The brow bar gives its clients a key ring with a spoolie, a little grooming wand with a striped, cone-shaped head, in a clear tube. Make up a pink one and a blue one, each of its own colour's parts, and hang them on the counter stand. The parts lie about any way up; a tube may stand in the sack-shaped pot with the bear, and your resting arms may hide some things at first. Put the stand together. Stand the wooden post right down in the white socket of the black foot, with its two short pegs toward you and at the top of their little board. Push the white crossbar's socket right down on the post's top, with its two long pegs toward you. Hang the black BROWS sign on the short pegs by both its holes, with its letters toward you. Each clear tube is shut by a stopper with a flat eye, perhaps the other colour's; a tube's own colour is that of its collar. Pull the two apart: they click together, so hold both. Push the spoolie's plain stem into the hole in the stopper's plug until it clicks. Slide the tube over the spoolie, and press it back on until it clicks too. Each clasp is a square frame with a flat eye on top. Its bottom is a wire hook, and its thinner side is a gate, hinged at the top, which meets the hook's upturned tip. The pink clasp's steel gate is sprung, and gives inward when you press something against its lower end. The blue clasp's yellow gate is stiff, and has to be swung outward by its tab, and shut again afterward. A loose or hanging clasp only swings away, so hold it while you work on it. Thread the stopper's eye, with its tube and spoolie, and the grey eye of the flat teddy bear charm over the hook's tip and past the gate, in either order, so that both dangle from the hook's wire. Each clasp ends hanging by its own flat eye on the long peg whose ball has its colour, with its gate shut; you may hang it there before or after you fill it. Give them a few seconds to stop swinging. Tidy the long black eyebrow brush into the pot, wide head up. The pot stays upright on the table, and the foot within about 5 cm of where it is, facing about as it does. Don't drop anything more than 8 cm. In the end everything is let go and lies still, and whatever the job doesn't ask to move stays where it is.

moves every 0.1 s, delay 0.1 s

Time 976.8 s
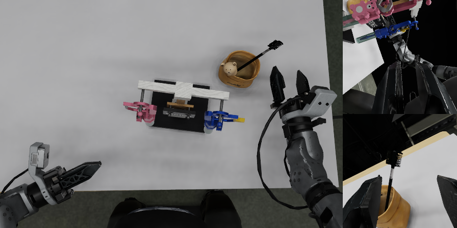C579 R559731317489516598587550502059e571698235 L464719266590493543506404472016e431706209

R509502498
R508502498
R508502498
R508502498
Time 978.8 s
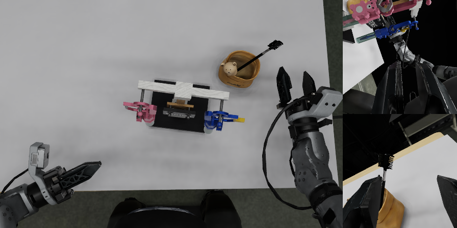C579 R562732316491517598587550500059e571697234 L464719266590493543506404472016e431706209

done
